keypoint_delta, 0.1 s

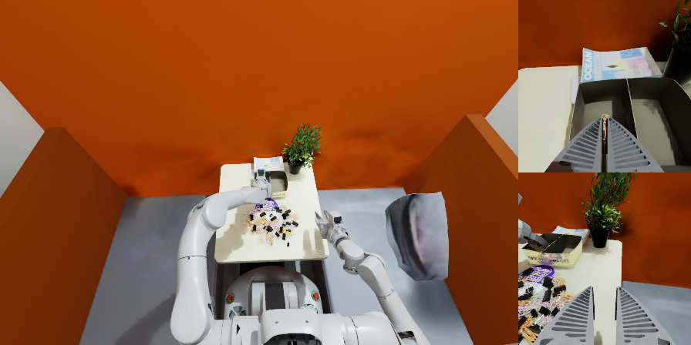R 275 1110 622, -13 53 84, 99 -1 16, 35. L -1 1185 848, 3 75 67, 100 -1 -4, 4. Camera 1238, -1 79 62, 100 1 0

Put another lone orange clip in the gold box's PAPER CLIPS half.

R500500500496500500505499501 L500504500495501501504500500
